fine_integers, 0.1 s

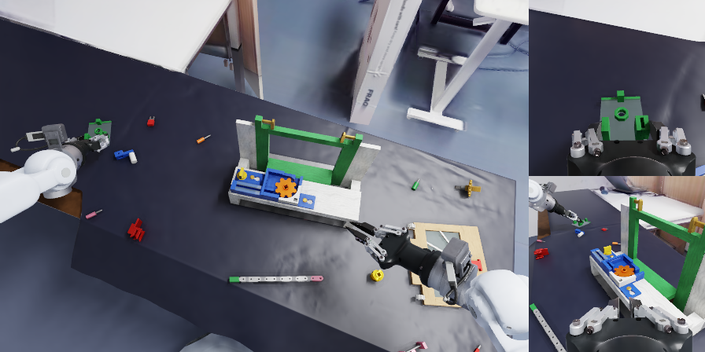R 469 -160 194, 37 78 -50, 90 -43 0, 15. L 569 621 41, 68 33 -65, 43 -90 -1, 64. Camera 198 -45 898, 42 14 -90, 31 -95 0
46884,-16009,19446,-19775,-12556,-11402,1486,56945,62126,4101,-26253,-5853,-12003,6415

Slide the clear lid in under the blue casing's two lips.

46867,-15996,19430,-19790,-12545,-11397,1468,56616,58623,7430,-26736,-4611,-12549,5190
